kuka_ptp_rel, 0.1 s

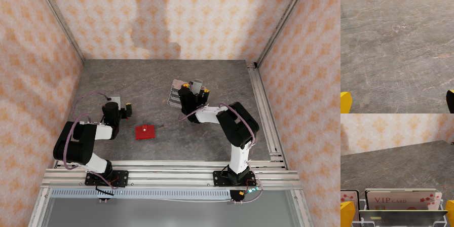R joints 37 110 57 26 53 21, 447 -137 122, 91 -32 -28, -33 -95 2, 92. L joints -4 87 22 37 -11 -5, 372 289 64, 88 9 -47, 8 -100 -3, 93. Camera -165 1 938, 49 0 -87, 1 -100 0

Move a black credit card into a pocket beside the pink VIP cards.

R: PTP_REL {A1 0.04, A2 0.03, A3 -0.03, A4 0.09, A5 0.04, A6 0.03}
R: GRIP(92.7)
